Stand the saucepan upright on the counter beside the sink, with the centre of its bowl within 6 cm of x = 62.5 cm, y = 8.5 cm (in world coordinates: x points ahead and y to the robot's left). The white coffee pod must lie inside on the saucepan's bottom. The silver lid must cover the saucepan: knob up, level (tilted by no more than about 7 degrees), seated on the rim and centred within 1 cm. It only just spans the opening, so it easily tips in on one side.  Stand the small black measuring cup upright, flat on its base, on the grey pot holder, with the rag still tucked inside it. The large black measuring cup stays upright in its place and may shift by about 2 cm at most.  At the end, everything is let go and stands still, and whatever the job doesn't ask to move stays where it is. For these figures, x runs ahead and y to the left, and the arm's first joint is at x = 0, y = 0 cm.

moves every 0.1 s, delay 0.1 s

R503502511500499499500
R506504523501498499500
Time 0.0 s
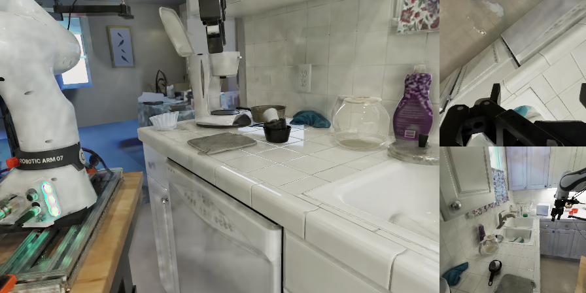C516 R499497375506599514508485599087e380412395

R510507536501498498500
R513508546502498497500
R514509550502498496500
R514509550503498496500
R514509550503499496500
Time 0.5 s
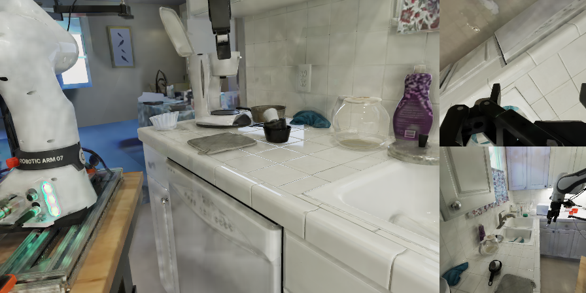C516 R502500388507599515503485599087e380412395

R515509549503499496500
R512507536502500497500
R512507537502499497500
R513508539503499497500
R515508546503499497500
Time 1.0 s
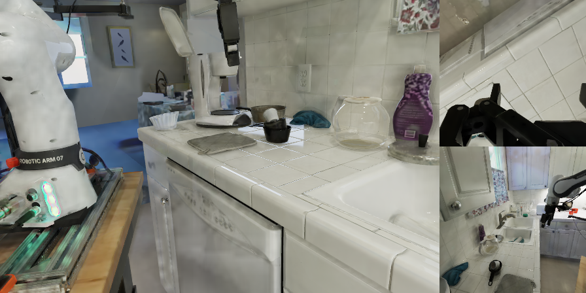C516 R506503403510598516498484599087e382411394

R512507536503500498500
R513508538503500498500
R514508539503499497500
R515509545503499497500
R512508537502499497500
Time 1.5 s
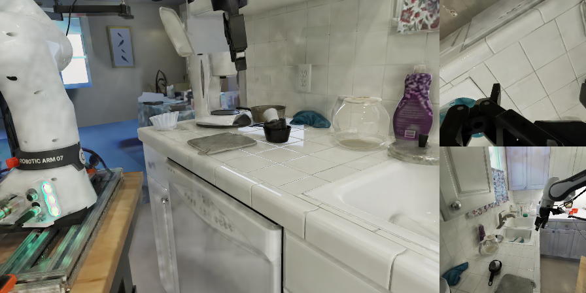C516 R510505417512597519495482598087e387410394

R512508538502499497500
R514508540503499497500
R515509546503499497500
R513507536503500498500
R514507538503499498500
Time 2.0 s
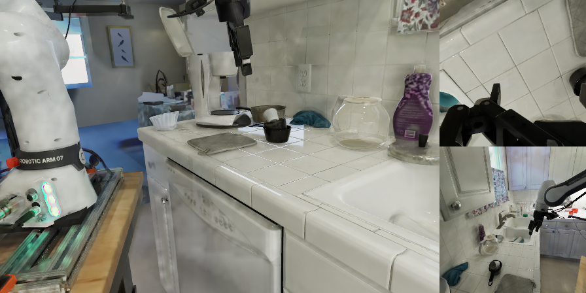C516 R514509432515597521490481598087e393408395

R517506541503499498500
R519506547503498497500
R517505539503499498500
R517506540503499498500
R519507542503499498500
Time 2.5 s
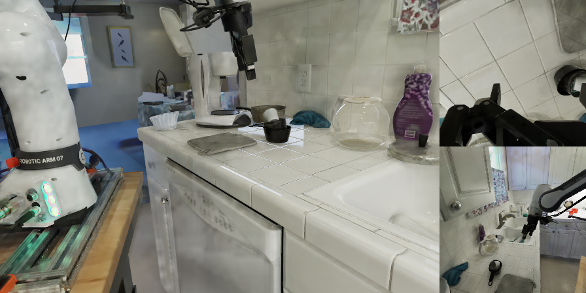C516 R517512444517596523486480597087e399407398

R520507547503498497500
R517506539503499498500
R517507541503499498472
R519507543504499498472
R520507548504498498475
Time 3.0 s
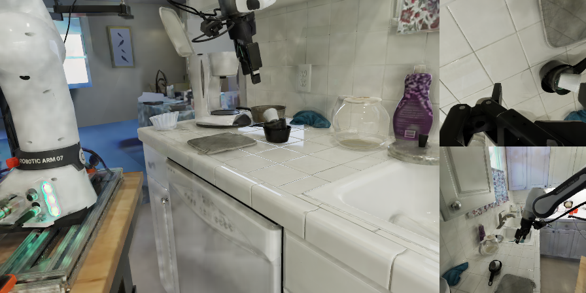C516 R521515457519595525481479596080e408407401

R517506540503499498485
R518507541503499498494
R519507543503499498500
R520508549504498497500
R517506540504499498500
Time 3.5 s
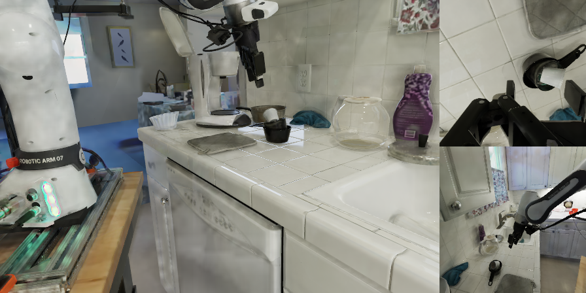C516 R527518472522594527476478595060e417407406

R518508542504499498500
R519508543504498498500
R521508549504498497500
R518506541503499498500
R518507542503499498500
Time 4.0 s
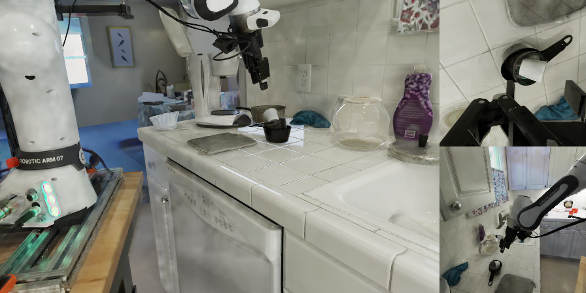C516 R531521484523592530472476593060e426409411

R520508543503498497500
R522509548503497496500
R519507539502498497500
R520508540502498497500
R521508542502497496500
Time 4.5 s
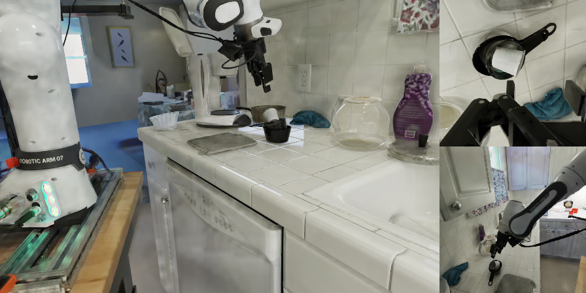C516 R535524499524591534467474591060e435413418

R523509547502497495500
R519507539502498496500
R520509541502498496500
R521509543502497496500
R523509548503497496500
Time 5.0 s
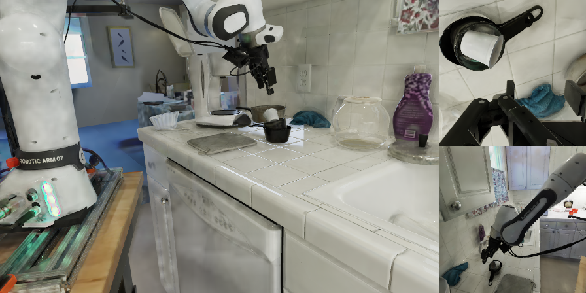C516 R540528512526589537462474589060e443418424

R520507539502498497500
R521508540502497496500
R522508543502497495500
R524509548503497495500
R520507539502498496500
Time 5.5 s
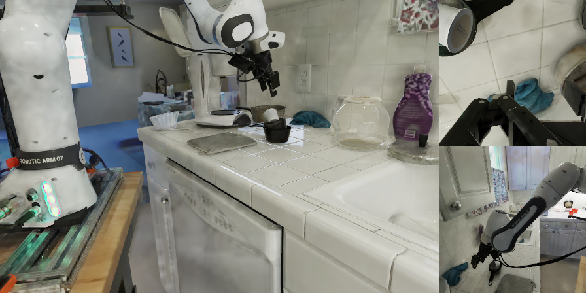C516 R544531524527588540457474587060e449424430

R522509540502498496500
R523509542502497495500
R525509547503497494500
R522507539502498495500
R522507538502498495500
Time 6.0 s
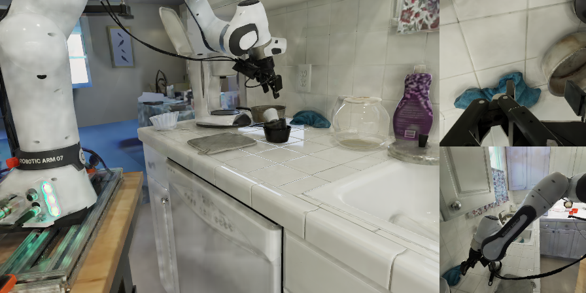C516 R549534537528586543452473584060e455432437

R521506535502498496500
R521505533502498496500
R519504530502498496500
R517504526501498496500
R514502521501499497500
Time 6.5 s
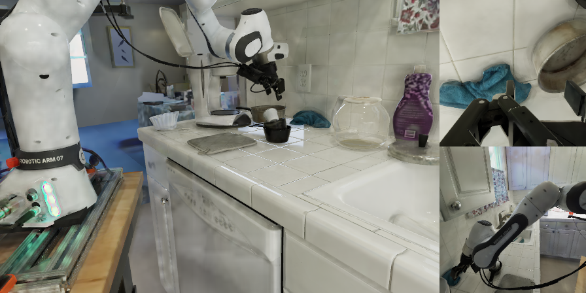C516 R554537548530584546449473582060e460440442

R513501518500499497500
R512500515
R511500514
R510500513500499498500
R509501513
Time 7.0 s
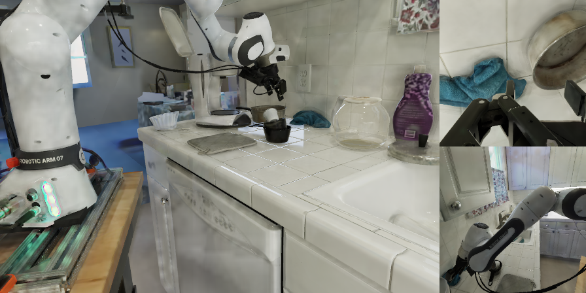C516 R556538553531582547448473581060e461444445

R509501512
R508500510
R506500507
R505499505
R505498503
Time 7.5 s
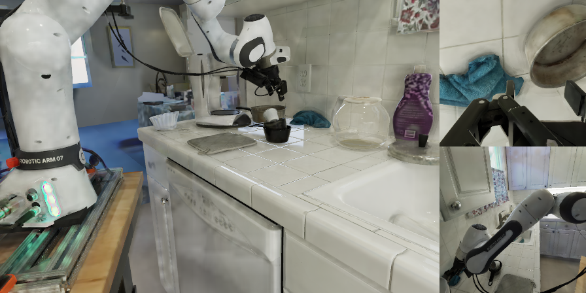C516 R557539555531582548447473580060e462447447

R504498502
R504498502
R504499502
R503500501
R502500501
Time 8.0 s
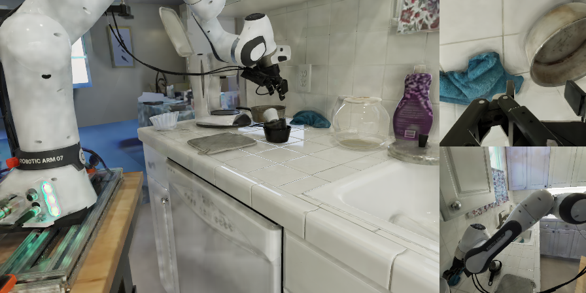C516 R558538556531582548446474580060e462447447

hold
hold
hold
hold
hold
R502510505500498499482
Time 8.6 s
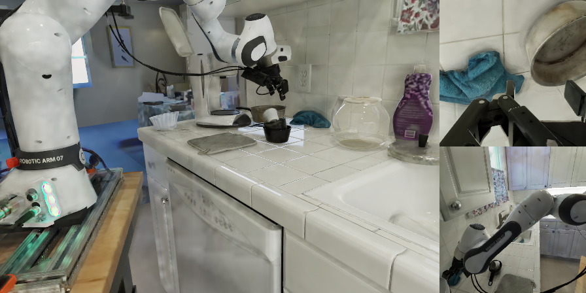C516 R559538556531582547447474581060e463449448

R505520511500497499482
R509531518500496499484
R512537522500496500494
R512532522501496499500
R513527521501497499500
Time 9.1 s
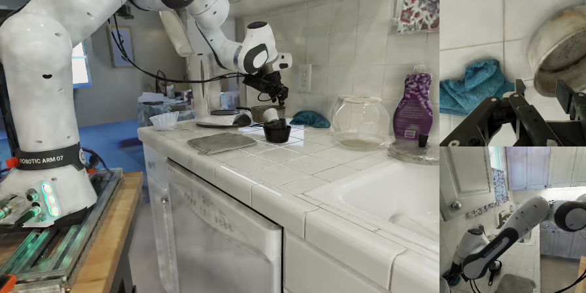C516 R560547559530583547446475580042e465455450

R512521520501497499500
R511516518501498499500
R510513515501498498500
R509510512
R508509510
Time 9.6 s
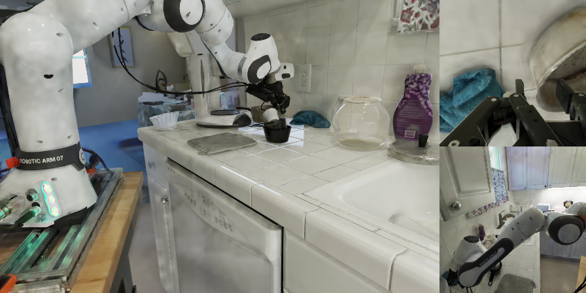C516 R563555565530583547445474579042e467467454

R508508508
R508507508
R507507507
R507507506
R506505505
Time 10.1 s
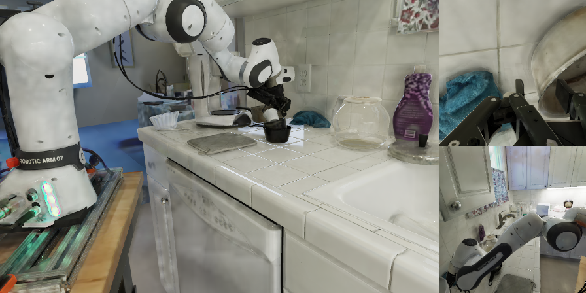C516 R564558567530583547445475579042e467473456

R505502503
R504500502
R503499501
R503499500
R503499500
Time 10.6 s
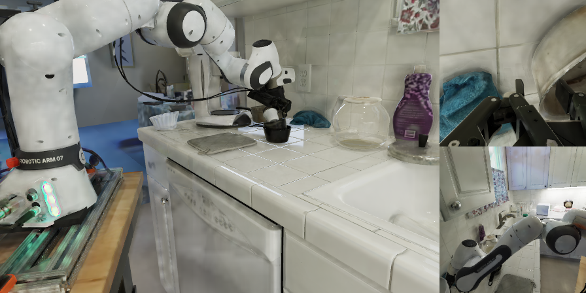C516 R565559568530582548444475579042e467475456

R502500500
hold
hold
hold
hold
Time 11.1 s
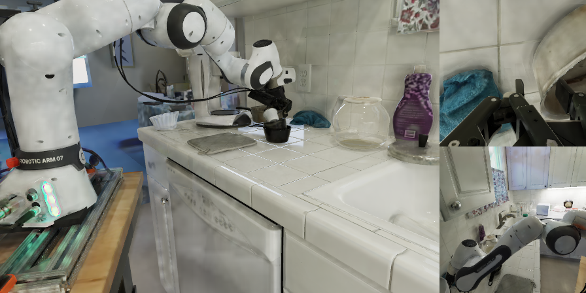C516 R565559568531582548444475579042e468476456

hold
hold
R500500500501500501460
R500500500501500501460
R500500500501500501460
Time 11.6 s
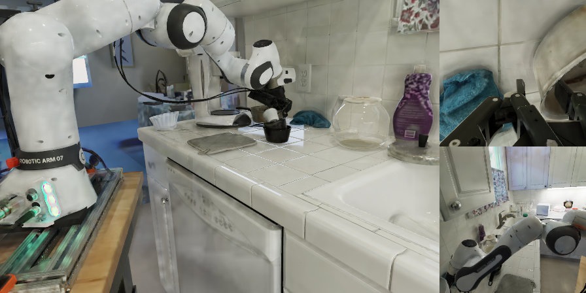C516 R565559568531582548443475579035e468476456

R500500500501500501470
R499500500501500501479
R499500501501500501488
R499500500501500501493
R499500500500500501493
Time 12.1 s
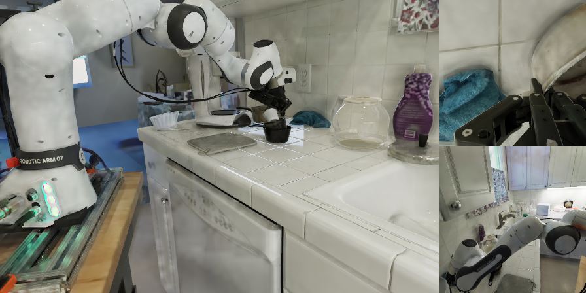C516 R566559568530582548444475579007e468476456

R499500500500500500493
hold
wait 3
R500488500
R501476499
R502455490
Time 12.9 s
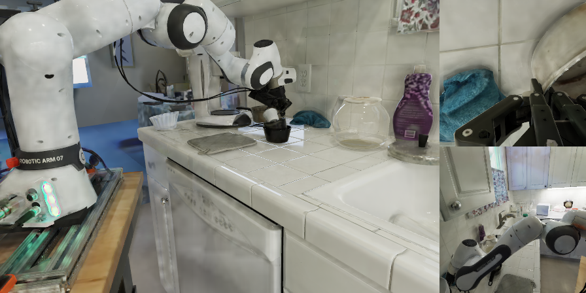C516 R566558568530582549444474578007e468474455

R502438481500502500493
R498435462499505501493
R492440445498507502493
R487454442498508502493
R485466445498508502493
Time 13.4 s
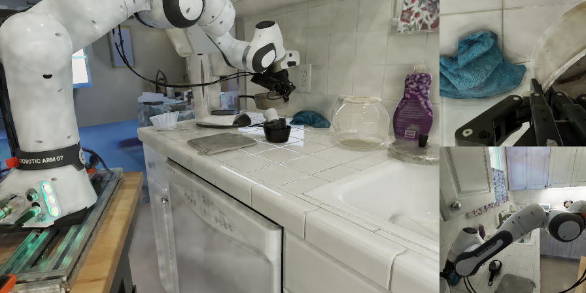C516 R568539560532581548446474580007e467461451

R485480459499507501493
R487488473500505501493
R490493483500504501493
R493493489501504500493
R496492492501504500493
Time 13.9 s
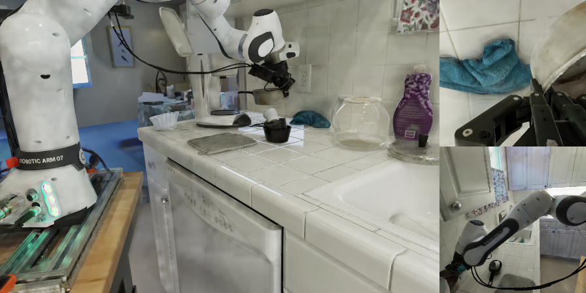C516 R565536552532583546448475582007e464449446

R497490493502504499493
R497492493501503500493
R497495494
R498499496
hold
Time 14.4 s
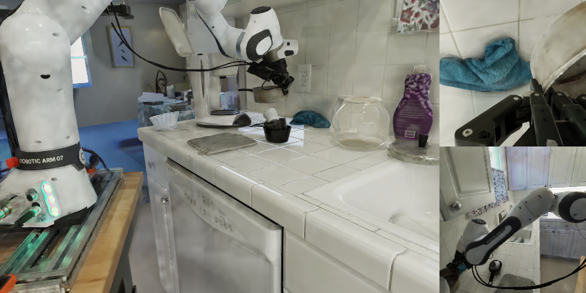C516 R564534550534582546450474583007e463446445

R501502500
R501502502
R502501502
R502500503
R502500503
R502500503
R502500503
R502500503
R502500503
R502500503
R502501502
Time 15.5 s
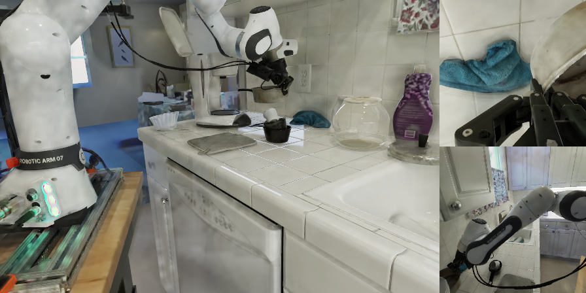C516 R564534550534582546451474583007e463445445

R501502502
R501502502
R501502502
R500501501
R500501501
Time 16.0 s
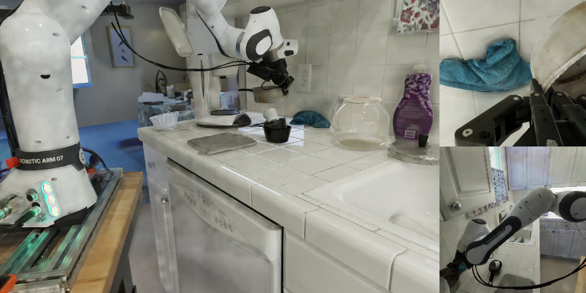C516 R564534550534582546451474583007e463446445

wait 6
R501496487500502500493
R501493476500503500493
R502489461500505500493
R501486449500507500493
R498483441499508501493
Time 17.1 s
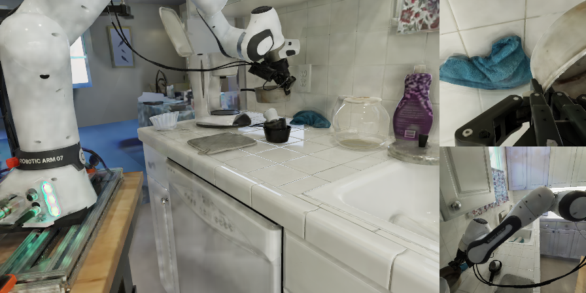C516 R567533545536582545453474584007e463444443

R493486452499506501493
R490486451500506502493
R489486450500506502493
R489486444501507502493
R489488453501506502493
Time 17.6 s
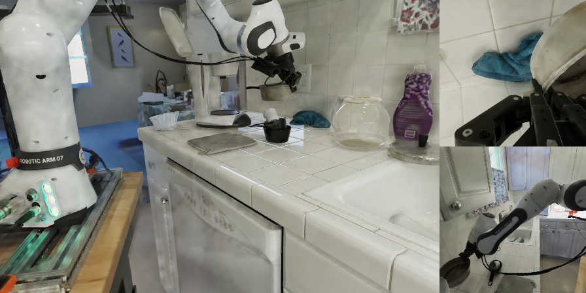C516 R569529532539582542457476587007e461437437

R488488451501505502493
R487488450501503502493
R487488445
R488490453
R488491451500499500493
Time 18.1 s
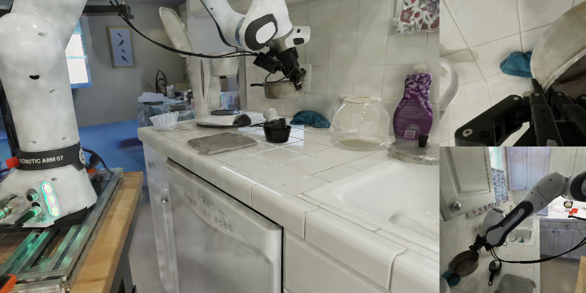C516 R569526517540582541462475589007e458430429

R486492451
R486492447501497500493
R486493455
R487493452500496500493
R486494451500495500493
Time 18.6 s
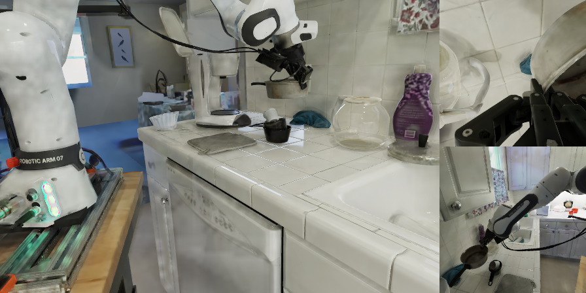C516 R569524502539582542459474588007e456424420

R485495447500494501493
R485496456499495501493
R485496454499495501493
R483496454499494502493
R482496450500493502493
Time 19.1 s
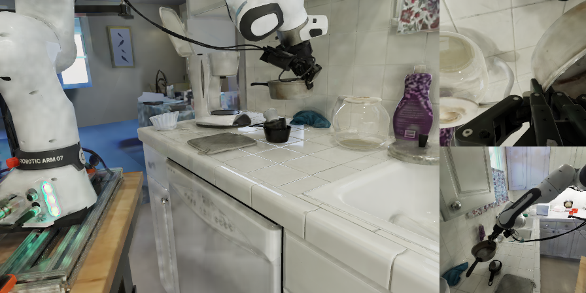C516 R570523487538581544454475585007e454421412

R483496457499494502493
R484498456499494501493
R484499456499494501493
R484501452500493502493
R484500460500494502493
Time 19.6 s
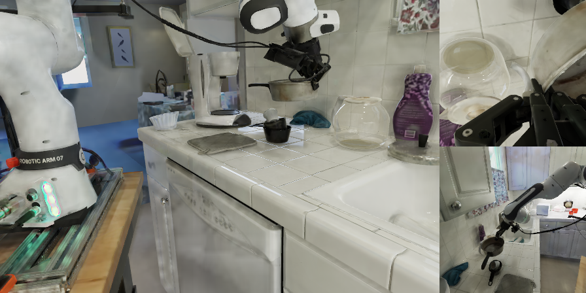C516 R569522470534582547447475581007e451418405

R487504459500494502493
R489508460500494501493
R490512457500494501493
R490511466501495501493
R493516467501495502493
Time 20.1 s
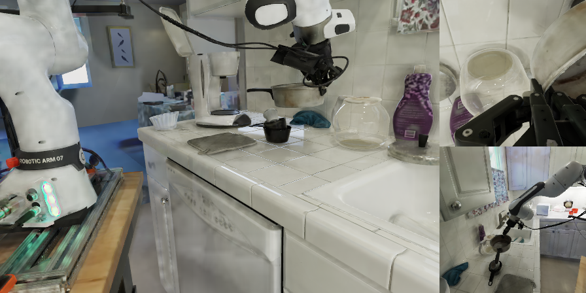C516 R569525456531582548443476578007e450418401

R497521468501495502493
R500528466502495502493
R501524474502496502493
R505526474503496501493
R508527476503496501493
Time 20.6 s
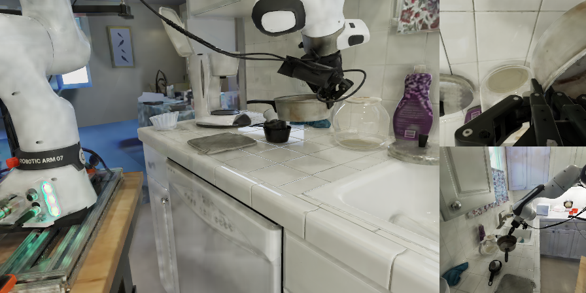C516 R570532444528583548439477576007e453420396

R510529473503496501493
R508524479503496501493
R508528480503496501493
R507529482503496501493
R506530483502496501493
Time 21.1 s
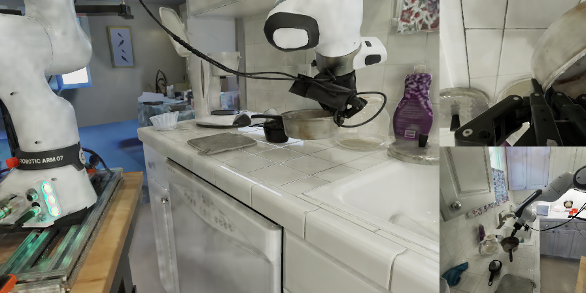C516 R574542435526583550436476573007e459425391

R504522488502497501493
R502521492502498501493
R500518496
R499518497
R499517496
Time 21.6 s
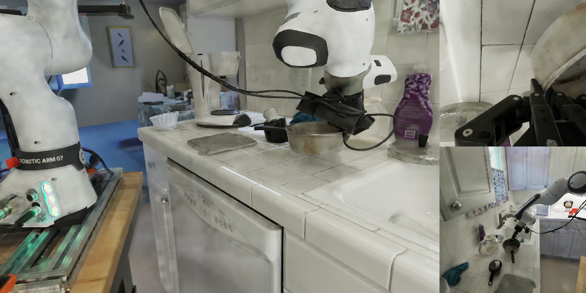C516 R575551431525582551435475572007e465430388

R499512496
R500511496
R500510496
R499511496
R499512496
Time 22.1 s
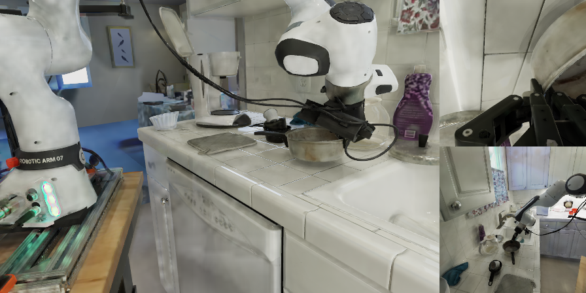C516 R576555431524582552435474571007e467433387

R499513496
R499510497
R499507497
R498504497
R498502497
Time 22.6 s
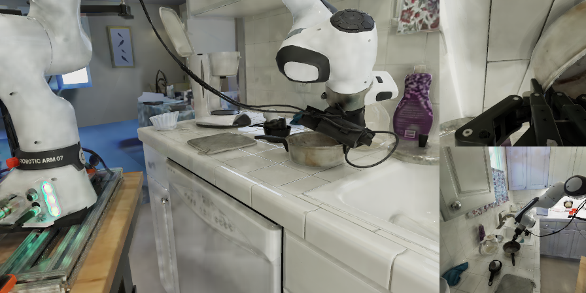C516 R576558430524582552435474571007e469434386

R498502497
R498501498
R498501498
R498501498
R498501499
R497501499
R497501500
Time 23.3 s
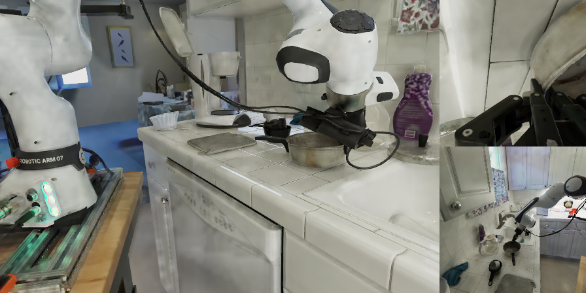C516 R576558430524582552435474571007e469434386

R497501500
R497501500
R497501500
R497501500
R497501500
R497501500
R497501500
R498501501
R498501501
R498500500
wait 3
